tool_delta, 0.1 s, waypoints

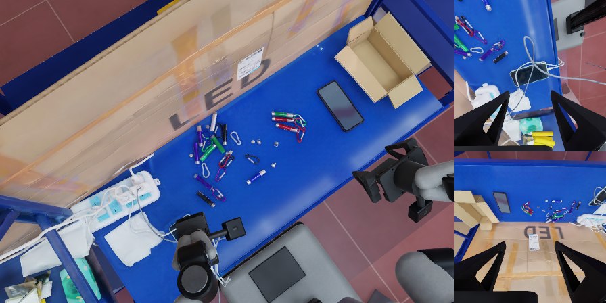R 308 776 159, -32 84 43, -81 0 -59, 89. L -64 934 0, 4 100 3, 32 2 -95, 73. Camera 1102, 0 97 23, 100 0 0

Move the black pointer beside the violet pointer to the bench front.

L510467508498504520490
